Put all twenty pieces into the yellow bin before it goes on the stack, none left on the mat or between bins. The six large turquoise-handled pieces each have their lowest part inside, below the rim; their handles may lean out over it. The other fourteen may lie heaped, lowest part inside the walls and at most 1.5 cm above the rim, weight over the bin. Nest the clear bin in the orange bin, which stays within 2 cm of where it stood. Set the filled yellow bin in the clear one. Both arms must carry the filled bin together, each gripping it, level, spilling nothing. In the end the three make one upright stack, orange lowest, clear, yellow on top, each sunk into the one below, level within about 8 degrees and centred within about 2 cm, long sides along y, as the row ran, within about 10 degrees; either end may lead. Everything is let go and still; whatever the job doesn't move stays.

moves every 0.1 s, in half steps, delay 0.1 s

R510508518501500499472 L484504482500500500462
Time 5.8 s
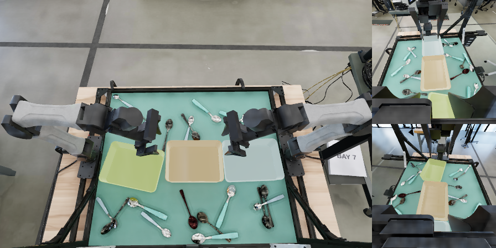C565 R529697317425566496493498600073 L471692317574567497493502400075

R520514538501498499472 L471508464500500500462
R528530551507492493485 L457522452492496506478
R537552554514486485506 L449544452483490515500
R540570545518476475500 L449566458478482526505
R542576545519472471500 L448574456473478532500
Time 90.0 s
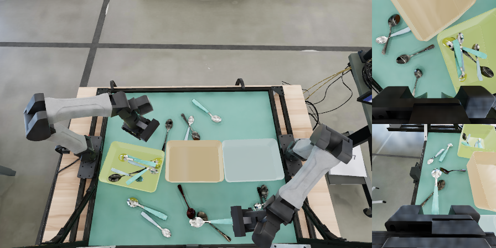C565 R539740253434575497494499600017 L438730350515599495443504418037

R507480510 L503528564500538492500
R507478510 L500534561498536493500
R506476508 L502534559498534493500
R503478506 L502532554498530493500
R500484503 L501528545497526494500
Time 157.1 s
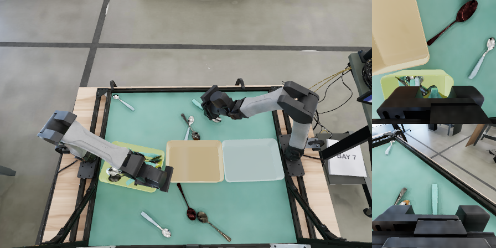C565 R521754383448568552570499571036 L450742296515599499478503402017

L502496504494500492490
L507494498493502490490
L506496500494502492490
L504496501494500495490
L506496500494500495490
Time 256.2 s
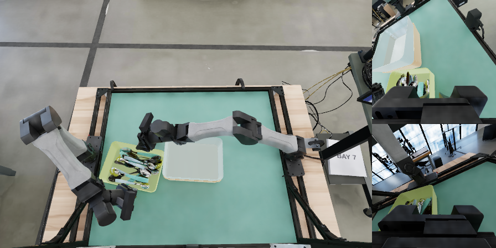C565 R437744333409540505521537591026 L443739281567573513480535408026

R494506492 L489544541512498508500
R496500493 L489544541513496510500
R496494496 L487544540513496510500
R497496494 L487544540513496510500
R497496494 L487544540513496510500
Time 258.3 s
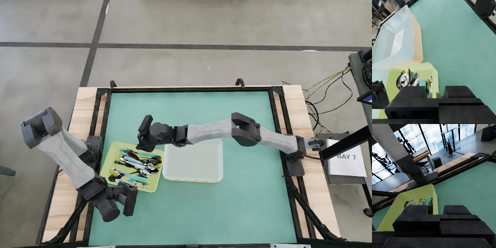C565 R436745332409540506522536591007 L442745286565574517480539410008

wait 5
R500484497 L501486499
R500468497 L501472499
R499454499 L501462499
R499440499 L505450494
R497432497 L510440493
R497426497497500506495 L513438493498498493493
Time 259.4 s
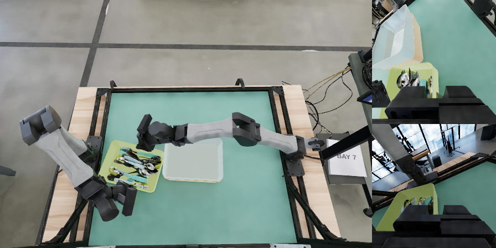C565 R437744332410543507523535591006 L441743286563576517478538410008

R497430497499500507495 L514448494498498493493
R497434497497498509495 L514460494497498492492
R497438497497500509496 L517466494498498490492
R498438496499498507496 L515466495498498490492
R498438496500498508496 L515466495498498490492
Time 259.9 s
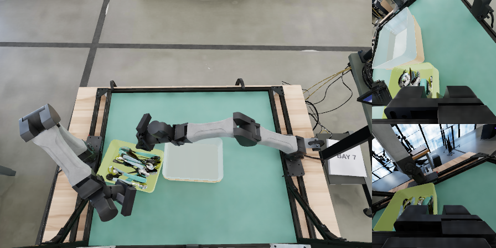C565 R437742332410544506523535591005 L440740286562576516477538410009

R497438497499498510496 L515466495498498490492
R497442497500500508496 L515470495498498490492
R499444499500500508496 L514476497500498492492
R497452500502500510496 L511484500500498492492
R496458502502500510496 L510490501501498493492
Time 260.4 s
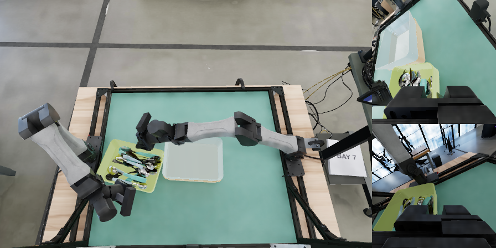C565 R437739331410544506523536590005 L441737286563576516477538410009

R496468502502500507496 L510492501500498494492
R494474500500500506496 L507496501
R494480500 L506498500
R496482499 L504498501
R496482499
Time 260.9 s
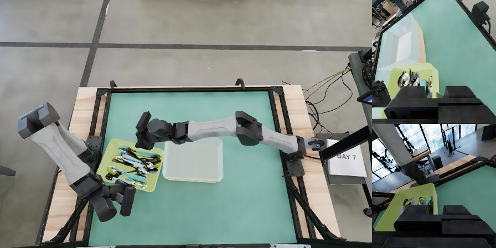C565 R437737331410543506522535591005 L441736286564575516478538410008

R496484499
R496488502
R497492500
R497494500
R497494500
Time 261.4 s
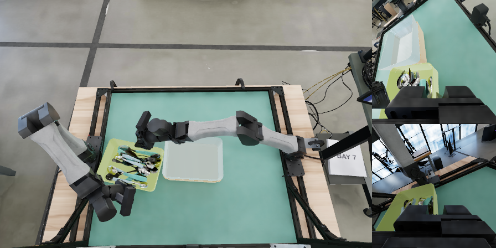C565 R437736331409542506522535591006 L442736286565574516479538410008

R497494500
R497496500
R497496500
R497494500
R497496500
R499464501 L499478499503502500493
R499434501503500497495 L497454497503502497493
R500412500 L498432496504502496493
R497406500504500498495 L498426496504502496493
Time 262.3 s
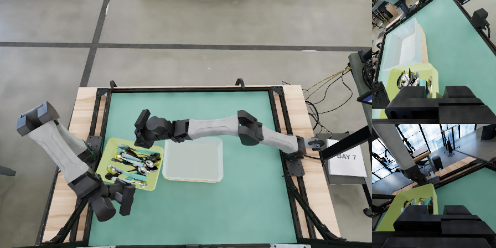C565 R437731332410544506523535591006 L442731286566573517480539410008

R499422501 L498428493
R496438502 L497430492
R500468500503498500492 L503434491499504501495
R507492501503498494491 L510438490496504504500
R527518509500500489491 L528458491495502506500
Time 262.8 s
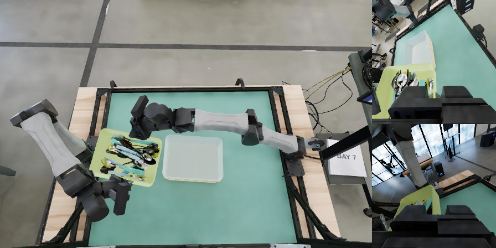C565 R438706332408539507521535591010 L444714287569570520482543412004

R544528517500500486491 L545474493496502504500
R564542514501498484491 L558494497500504506497
R573540513502496486492 L565506501506506508496
R575546513502494486492 L568512501506506511496
R575548510502492486492 L568512498506506511496
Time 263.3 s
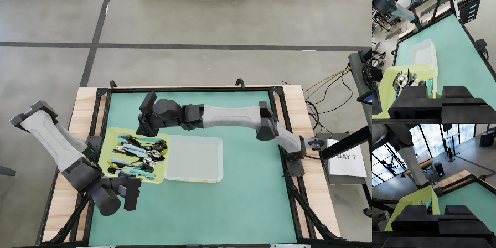C565 R448702333408539506521535591009 L457708289570569520487539409004

R575552508502492486492 L568514495503504511496
R574554506501490487492 L568516495503504511496
R574556506501490487492 L569516494503504511496
R574558506501488484492 L569516494502502510496
R574558506501488484492 L572516494502502510496
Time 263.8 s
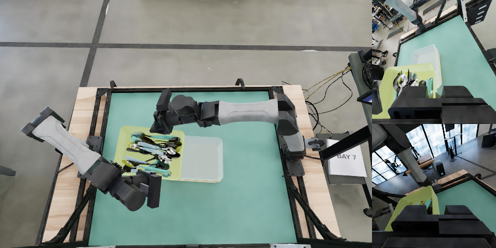C565 R461701335408538503517535592009 L472707290568569524491540409004

R574560506501488484492 L571518495502502510496
R574562506501488484492 L571520495500502511496
R574562506501488484492 L572520494499502510496
R575564505501488484492 L572520494499504510496
R574564506501488484492 L569520494499504510496
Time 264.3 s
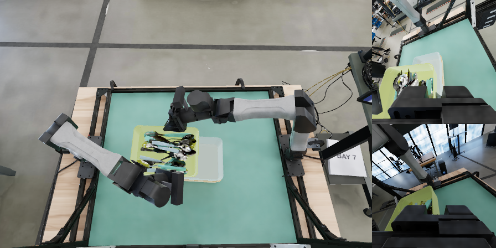C565 R473701336408538498513535593009 L486707292567569527496540409004

R577568506501490484492 L571522492499504510496
R577574506501490484492 L571524492499504510496
R555574503501492484492 L546526489499506510496
R551578504501492484492 L541526489500508508496
R551578504501494484492 L539524487499508510496
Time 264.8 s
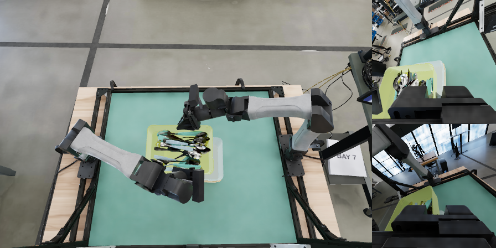C565 R485701337407537495509535593009 L500707294565570530498541409004

R555580503499494483492 L546524489499508507496
R543576504501496482492 L532524489499508507496
R537576505502496483492 L527524489499508507496
R537576502501496482492 L525522488499508507496
R537576502501496482492 L526522486499508507496
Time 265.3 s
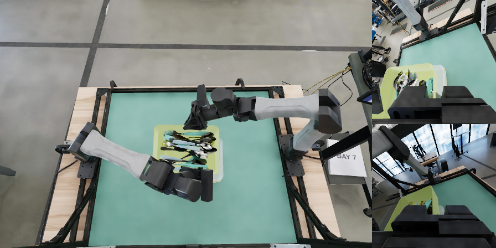C565 R492703337407537494508535593009 L507708294565570529498540409004

R533574503501496482492 L524522489499508507496
R533574503501496482492 L522522488499508507496
R533576503501496482492 L521522489499508507496
R533576503499496483492 L522522488500508508496
R527574503499496483492 L517522488500506508496
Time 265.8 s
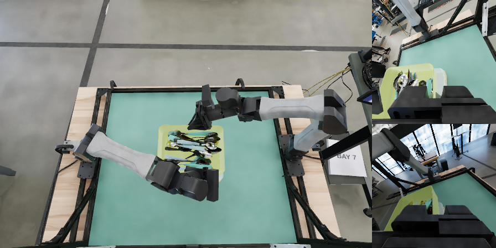C565 R496703338407536494508535593009 L510708295565570529497541409005

R523574502501498482492 L512522487499506507496
R518574501501498482492 L507522487499508507496
R517574502501498482492 L504520487499508507496
R517574502501498482492 L504522487499508507496
R514574502501498482492 L504522487499506507496
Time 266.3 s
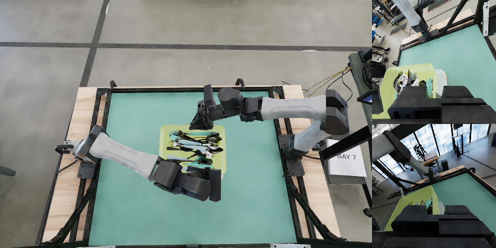C565 R497703338407536493507535593008 L511709295565570529497541409005

R514568502499498483493 L502520489499506507496
R509554503500500486493 L500514492500506506495
R504542504500500489493 L498508493500504503495
R500534506498502490494 L498502496
R500528506500502492494
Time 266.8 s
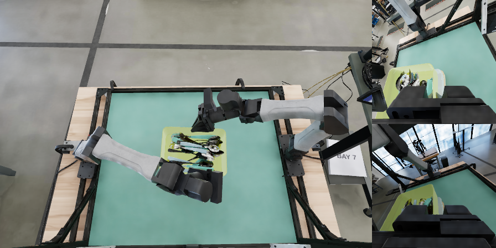C565 R499709337409541492507534594007 L512711293564572528494540409007

R500518506500502494494
R500508506
R500504506
R500502506
R500502506
R500502503
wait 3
R499498499 L497500500500502500493
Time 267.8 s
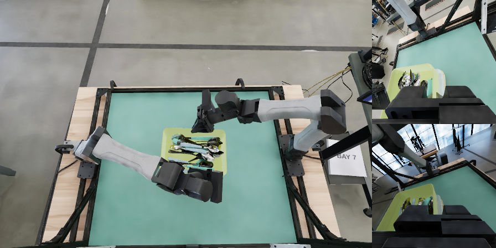C565 R499712338410543492508535593005 L512711294564572528494540409007

R498496496500502497495 L496496502
R498502496 L494500500500502500493
R496502496 L496500502
R493502493 L497500500
R494504492499498504496 L497498500
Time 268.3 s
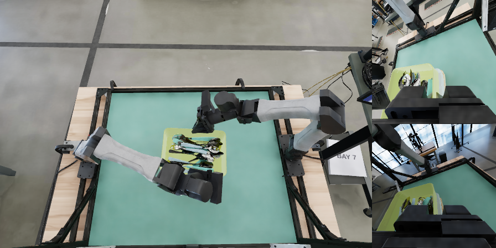C565 R500714338412546493510534593005 L512714294563573528493541409008

R494500492 L496494499
R495496490 L497488497
R496492493 L497484497497502494493
R496490493 L497482497497502494493
R496488493 L496480499496500496493
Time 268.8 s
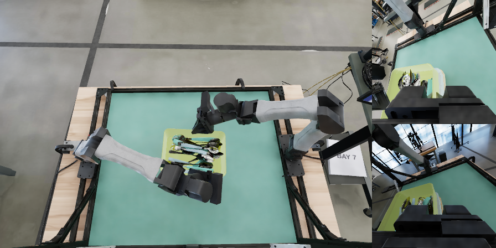C565 R500716338412546493510534594005 L512716294563572528492542409008

R494484492 L494472497496500496493
R494484492 L497472497494500495493
R497486492 L500474497496500493493
R497488492 L501480499497498494493
R498490493 L501486499
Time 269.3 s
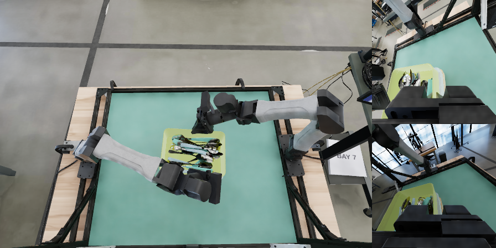C565 R499715338411545493510535593005 L511715294563573526492541409008

R498490496 L503492500
R500492497 L503492500
R500492497 L503492500
R500492497 L503492500
R500492497 L503492500
R500492497 L503492500
R500492497 L503492500
R500492497 L503492500
R500494497 L503492500
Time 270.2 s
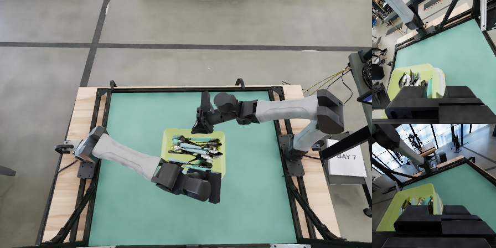C565 R499715338411545493510535593005 L511714294564572527493540409008

R500492497 L503494500
R499494499 L503496500
R499496499
hold
hold
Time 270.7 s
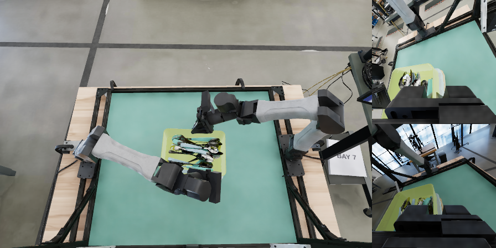C565 R499715338411545493510535593005 L512714294564572527494540409008

hold
R499500501 L500504503
R497504503 L500508503
R497510503 L499512504
R499516501 L499518504
R501524501 L497524503
R503532503 L493532502
R506544505500502494496 L490546502502502507493
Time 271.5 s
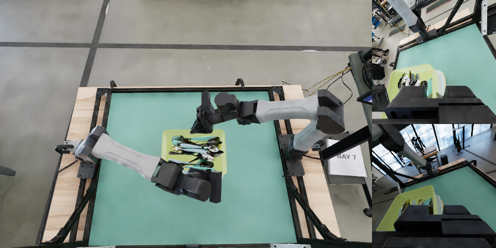C565 R498713337409542492507534594005 L513713294566570528496540409008

R506552505501502493496 L487556502502502510493
R507558504500502492496 L487562502502504510493
R506564503500502492496 L486566500502504510493
R506566503498502490496 L483566498503504511493
R506572503498502487496 L480568495502504513493
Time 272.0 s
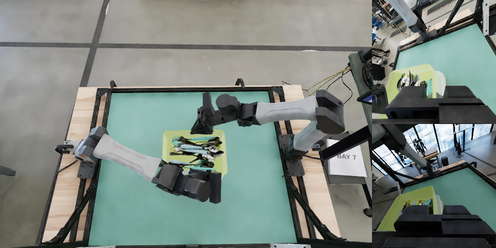C565 R498715338408538492505532594005 L514716294568568529497541409008

R507572501497502486496 L480568492502506516493
R510576501498502484496 L478572491502506516493
R511578500497502483496 L480576489502506516493
R511580500497502483496 L478580488501506517493
R513582501498504482496 L477582489502508518493
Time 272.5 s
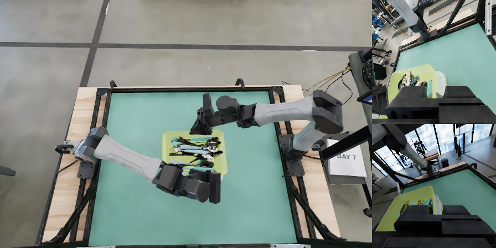C565 R497716338407536492504532595005 L514717295569566530499542409008

R514586500497502480496 L478582488501508520493
R514584500497502480496 L477580487501508520493
R514584500495502479496 L477580487499508518493
R514584500495504479496 L477580487499508518493
R514584500495504479496 L477578487499508521493
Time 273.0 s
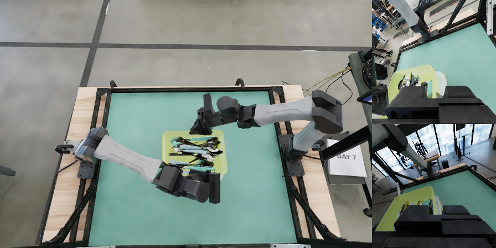C565 R497716338407535493504531595005 L515718295569565531499543410008

R514584500495504476496 L477578487499508521493
R514584500495504476496 L477578487498508520493
R514584500495504476496 L477576487498508520493
R516580498495502479496 L477572487498508520493
R516574498495502479496 L480564486498508520493
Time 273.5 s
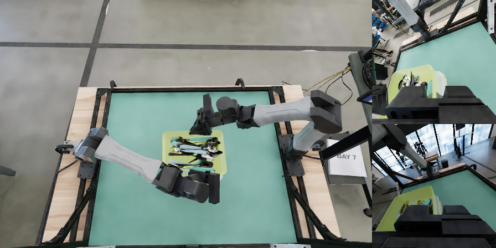C565 R497717338407535493504531595005 L514719295569565531499544410008

R516574498495502479496 L480564486498506520493
R517564497495504479496 L483552489499506518493
R517552497495504479496 L484542491499506518493
R517540497497504480496 L484530491499506518493
R518528495497504480496 L486518489499506516493
R513504495498502487496 L498496493502504507493
